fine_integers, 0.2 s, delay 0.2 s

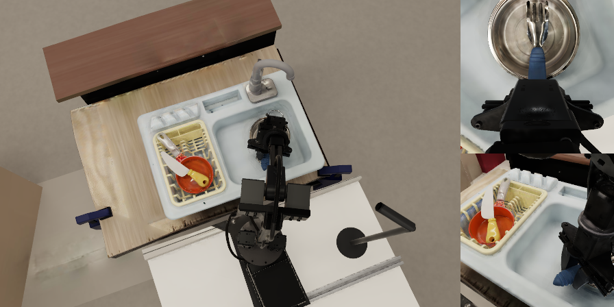R 181 -101 50, -10 7 -99, -58 -81 0, 22. Camera -36 81 1001, 26 -10 -96, -38 -92 0
18145,-10090,4977,-29486,9503,1818,2241

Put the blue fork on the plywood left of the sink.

18429,-9854,8542,-29500,9401,1864,44
